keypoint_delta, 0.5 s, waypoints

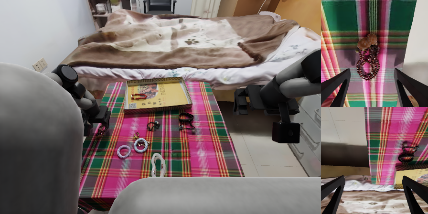R 263 312 284, 1 95 32, -100 1 2, 89. L -267 503 378, 0 100 0, -100 0 4, 68. Base. Camera 528, 0 72 70, 100 1 0

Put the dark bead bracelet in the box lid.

L500509500495499500504499500 B500500500
